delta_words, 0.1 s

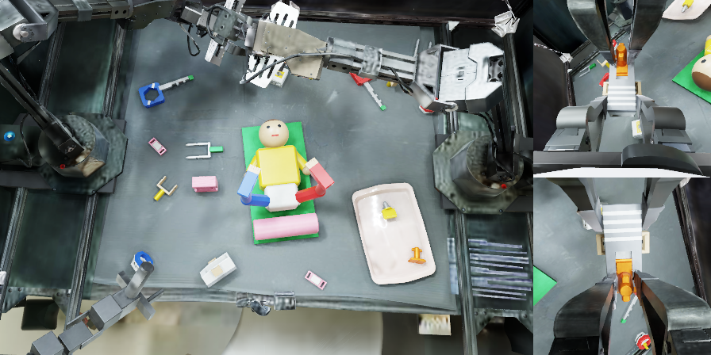R 37 715 474, 14 87 48, 42 -49 76, 12. L 4 744 509, 86 49 -12, -39 50 -77, 31. Camera 909, 1 96 28, 100 -1 0

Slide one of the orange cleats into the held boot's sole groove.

R left 10 up 1 away 3 tipaway 0 close 12 L right 1 down 5 near 3 tipaway 0 close 31
